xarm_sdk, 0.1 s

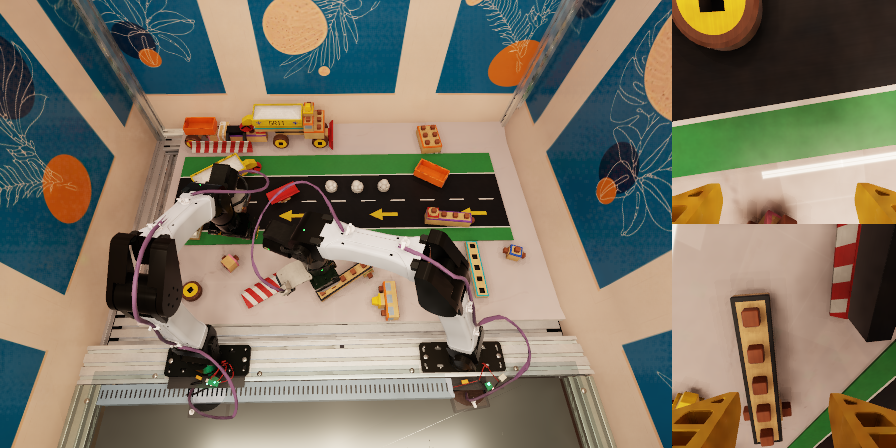R 183 30 104, 15 -7 -99, 88 47 9, 43. L 323 259 64, 21 -3 -98, -16 -99 0, 64. Camera -166 -1 943, 50 -1 -87, -1 -100 0
right.set_servo_cartesian([182.5, 30.0, 103.6, 174.5, 7.7, 117.2])
right.set_gripper_position(396)
left.set_servo_cartesian([323.3, 259.2, 63.7, -179.9, -12.0, -9.1])
left.set_gripper_position(586)

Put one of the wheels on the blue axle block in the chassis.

right.set_servo_cartesian([172.5, 7.3, 75.2, 180.7, 14.2, 120.3])
right.set_gripper_position(388)
left.set_servo_cartesian([323.4, 259.6, 63.7, -179.9, -12.0, -9.0])
left.set_gripper_position(597)
